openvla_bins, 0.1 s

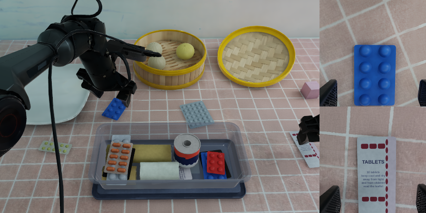R 349 67 592, -3 48 88, 99 -9 8, 66. L -116 -25 675, 9 49 87, 93 28 -25, 70. Camera 526, 0 -69 -73

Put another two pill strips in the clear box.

128 128 128 128 128 128 172 128 128 128 128 128 128 179
